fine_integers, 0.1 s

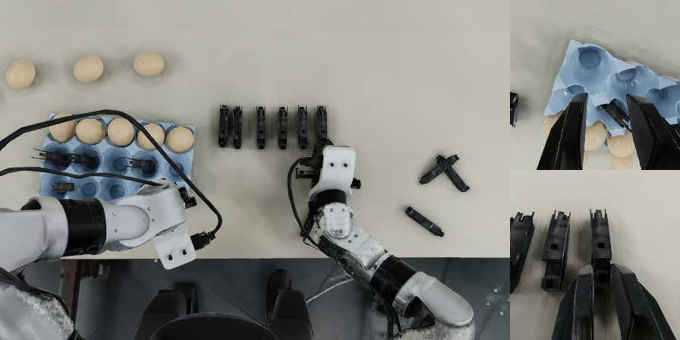R 343 -166 9, 89 0 -45, -1 -100 -3, 13. L 241 95 74, 18 8 -98, -34 94 2, 29. Camera 152 -2 864, 17 -6 -98, 0 -100 6
34277,-16577,922,-26570,391,-16441,1326,24067,9502,7372,-5002,29071,742,2936

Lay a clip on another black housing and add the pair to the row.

34123,-16765,525,-26588,207,-16586,0,24634,10044,7157,-7876,28291,1009,2866
